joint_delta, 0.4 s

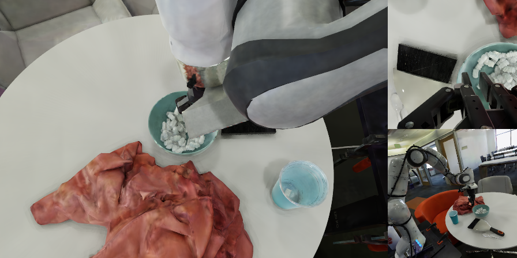R joints -1 27 -7 -113 -3 132 63, 572 -98 154, -14 -6 -99, 93 34 -16, 18. Camera 599 162 606, 3 -45 -89, -100 -7 0

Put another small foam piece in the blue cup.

R479626498670516417511501
